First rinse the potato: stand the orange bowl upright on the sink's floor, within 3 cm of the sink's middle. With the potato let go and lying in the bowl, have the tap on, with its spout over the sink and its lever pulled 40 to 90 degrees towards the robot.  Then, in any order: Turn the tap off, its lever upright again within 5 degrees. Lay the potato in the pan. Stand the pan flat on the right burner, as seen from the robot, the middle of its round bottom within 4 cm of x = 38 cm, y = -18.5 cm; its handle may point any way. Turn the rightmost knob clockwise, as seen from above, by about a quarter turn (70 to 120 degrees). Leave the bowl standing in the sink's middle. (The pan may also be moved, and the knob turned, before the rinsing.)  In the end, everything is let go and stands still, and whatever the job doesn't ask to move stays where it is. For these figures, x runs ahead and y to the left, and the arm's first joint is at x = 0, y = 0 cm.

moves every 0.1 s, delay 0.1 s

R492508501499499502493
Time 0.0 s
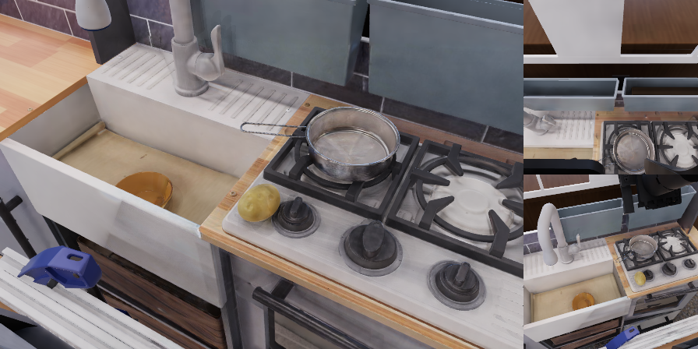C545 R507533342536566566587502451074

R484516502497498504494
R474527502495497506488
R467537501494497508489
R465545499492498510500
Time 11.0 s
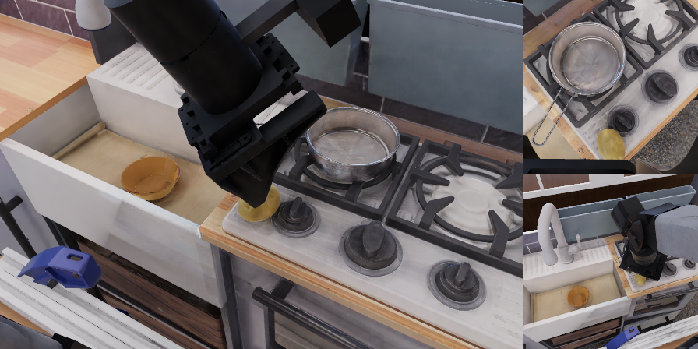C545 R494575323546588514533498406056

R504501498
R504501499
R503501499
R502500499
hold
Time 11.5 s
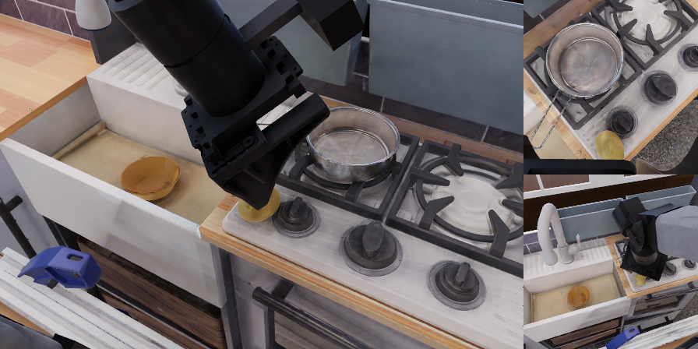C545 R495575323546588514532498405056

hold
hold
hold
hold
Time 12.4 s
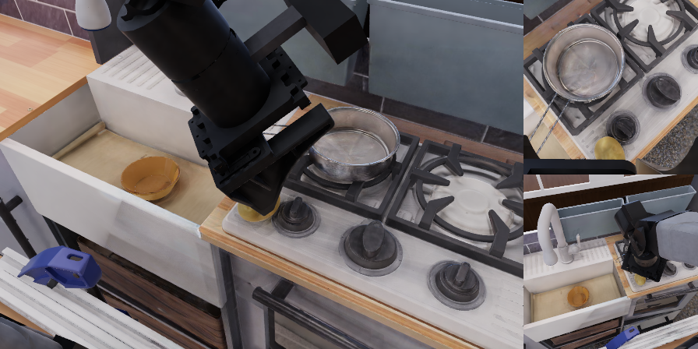C545 R497578324548587516532500405056

R499511498
R499511499
R500512500
R499513499
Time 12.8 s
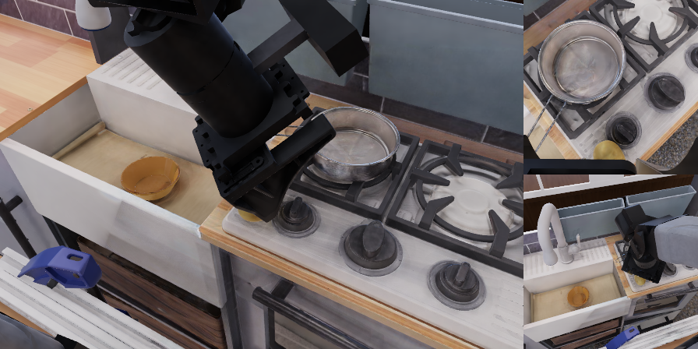C545 R497581324548586516532500405056

R499513499
R498510499
R498507499
R498505499
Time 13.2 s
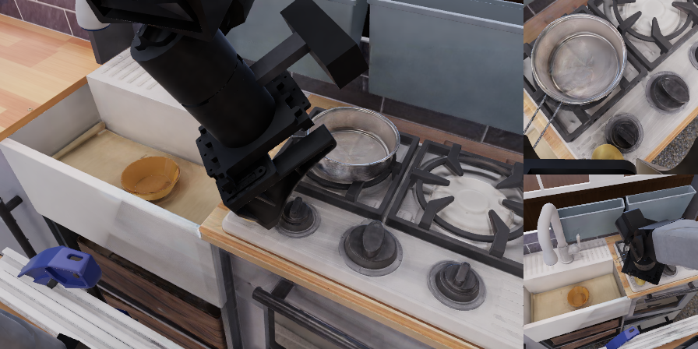C545 R497583324548587515532499405056

R498504500
R498504500
R498504500
R498503500
R498502501
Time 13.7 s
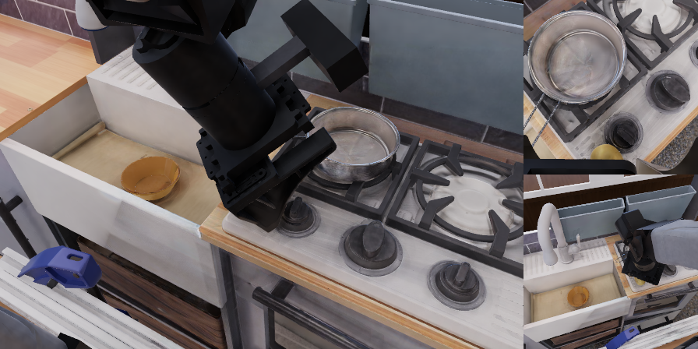C545 R497584324547587514532498405056

hold
hold
hold
hold
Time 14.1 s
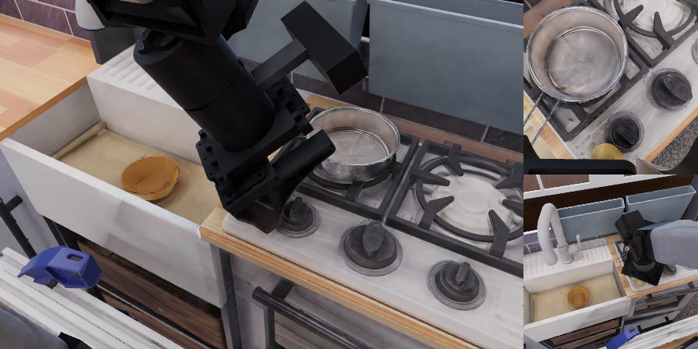C545 R497585324546587514533498405056

R500499500501500500460
R500499500501500500460
R500499500501500500460
R500500500500500500469
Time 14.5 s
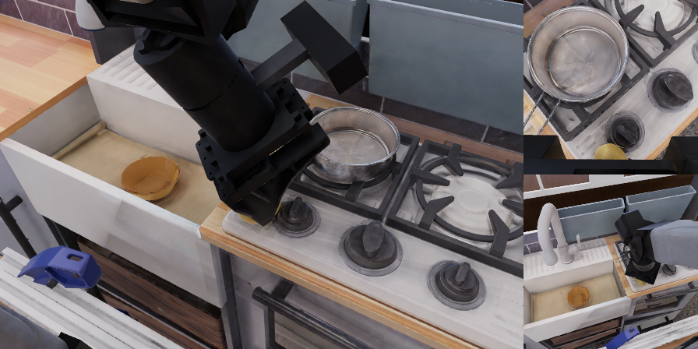C545 R497585324546588515533498405031

R500499500500500500470
R501499499500501500470
R503480508506497499490
R506460517511493498490
R503441521514486498490
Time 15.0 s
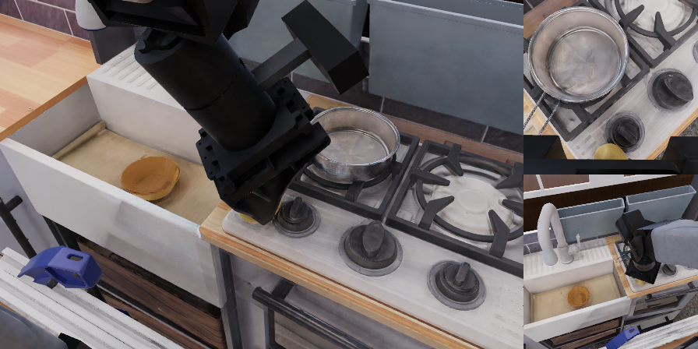C545 R497583324546587516533500406031

R501430524514480499490
R485445522510477502490
R470464520505475504490
R472482513502481504490
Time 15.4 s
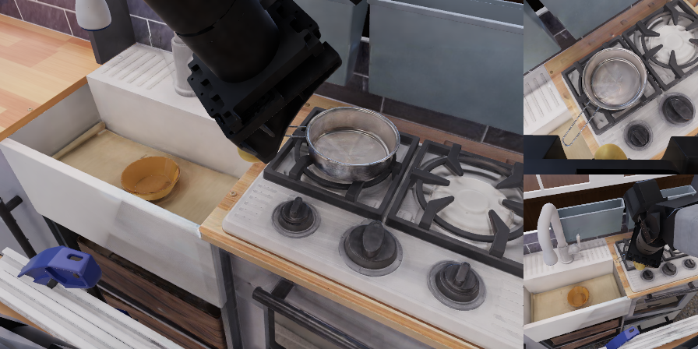C545 R496567329541585533548510413031

R470493519503483504490
R471497525505484503490
R466502530505483503490
R466512529504484503490
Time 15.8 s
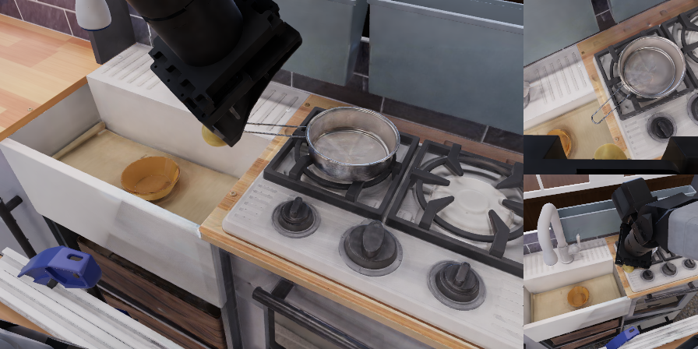C545 R487567334531585542562515423031

R467520527502484504490
R467526523500484504490
R467530519499484504490
R467531519499483504490
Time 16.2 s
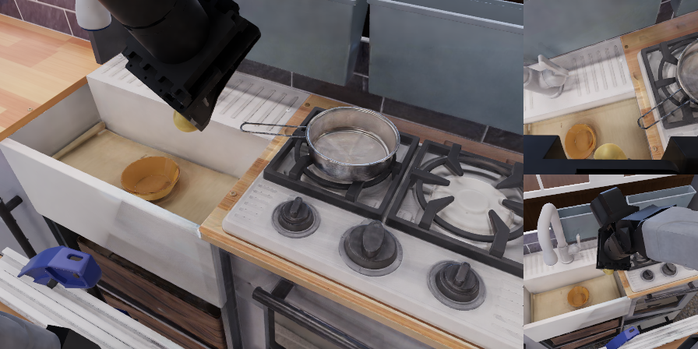C545 R478572345521583551573521435031

R468531518500483504490
R477522510499488503490
R476523509499488503490
R475525515501486503490
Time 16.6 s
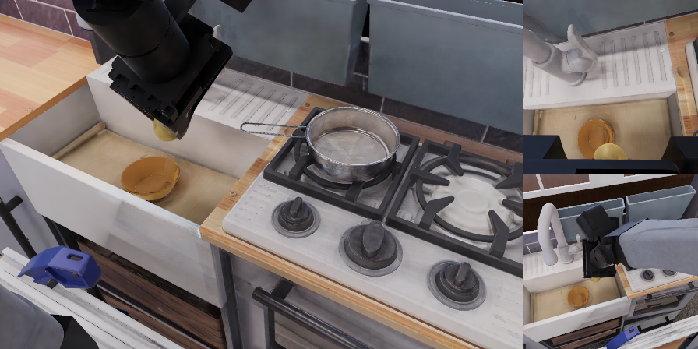C545 R470580351511583555581525446031

R471530518501484503490
R471536512500483503490
R472538511501482503490
R477532507500484503490
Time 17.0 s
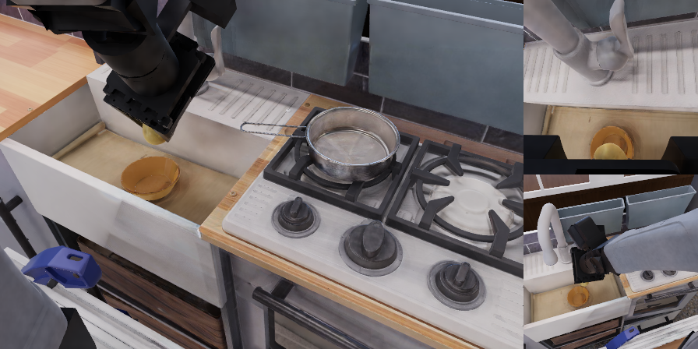C545 R463588359500580561586530460031

R482533500497485500490
R486531497497486497490
R489524496498489497490
R492523493497490497490
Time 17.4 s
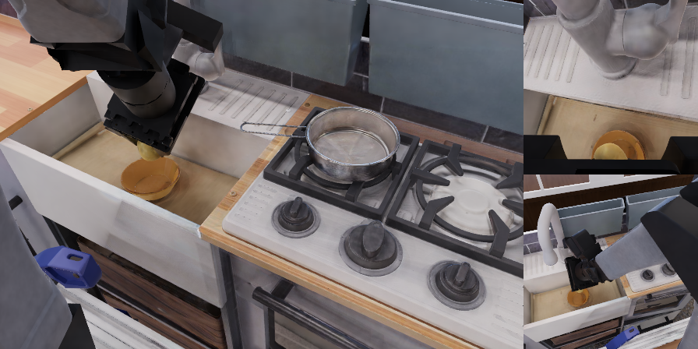C545 R459597361492579560591531471031

R494521494498491497490
R495521495498492496490
R495520493497493497490
R495515495497494498490
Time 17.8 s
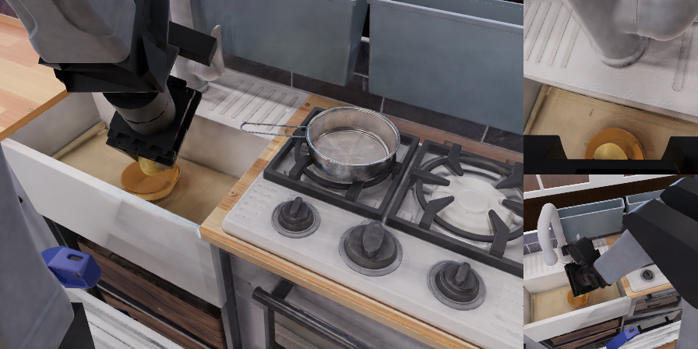C545 R459603360490580559593528477031

R495512496498495498490
R495511497499495498490
R495513497498495498490
R495515495498495498490
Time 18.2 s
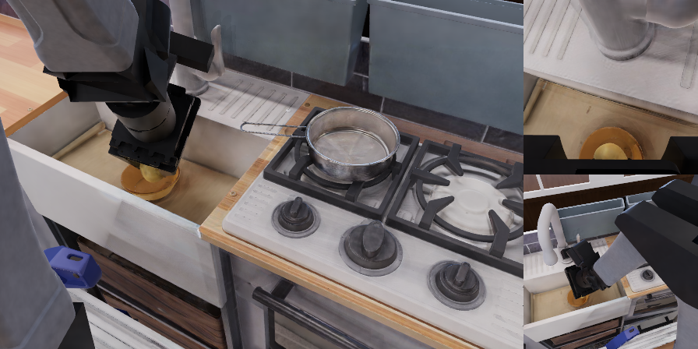C545 R459606360490580559595526480031

R495515495498495498490
R495510496498495498490
R495507496498496499490
R495505497498497499490
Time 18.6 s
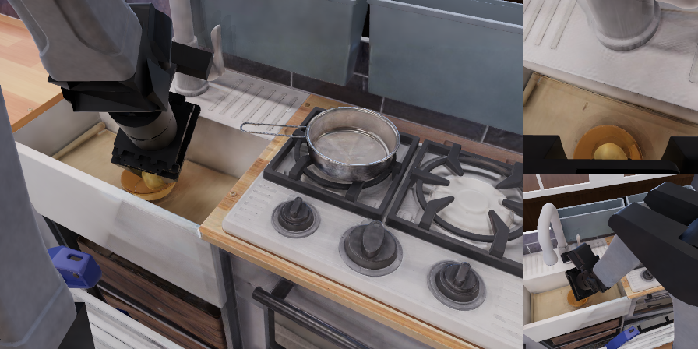C545 R459608359490581558595524483031

R495505497
R495505497
R495505497
R496504498
